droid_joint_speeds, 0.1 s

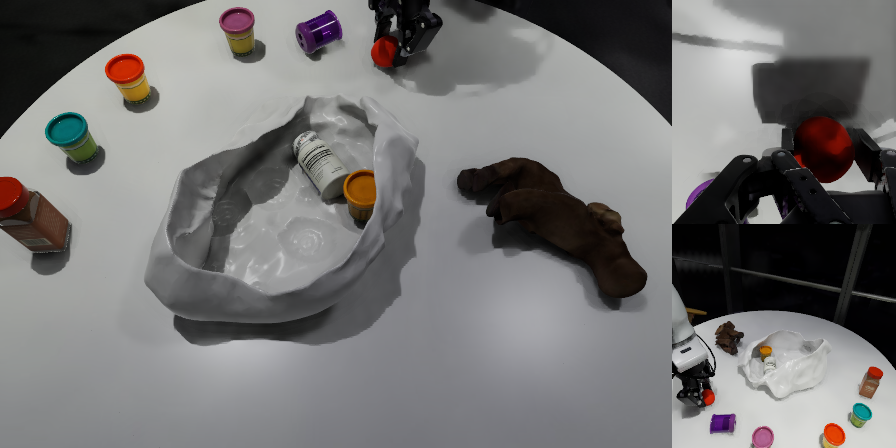R joints 39 40 -16 -139 14 179 73, 439 127 23, 8 -12 -99, 86 50 0, 45. Camera 1008 52 563, -46 0 -89, -1 100 0

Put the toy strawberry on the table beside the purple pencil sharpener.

[0.00, 0.00, 0.00, 0.00, 0.00, 0.00, 0.00, 0.13]
